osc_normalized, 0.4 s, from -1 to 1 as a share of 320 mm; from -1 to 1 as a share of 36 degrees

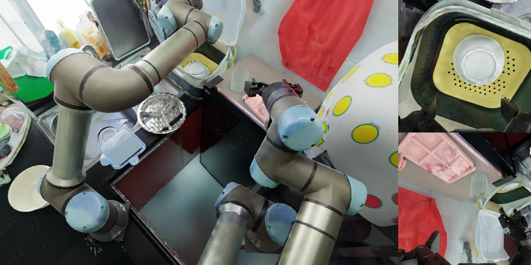R 371 -231 443, 85 -1 -52, 1 100 0, 88. L 755 -14 242, 15 -16 -98, 36 93 -9, 87. Camera -107 -45 970, 48 2 -88, 6 -100 1

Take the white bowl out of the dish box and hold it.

[0.000, 0.000, 0.000, 0.000, 0.000, 0.000, -1.00, -0.047, 0.025, -0.201, 0.214, 0.160, -0.414, -1.00]
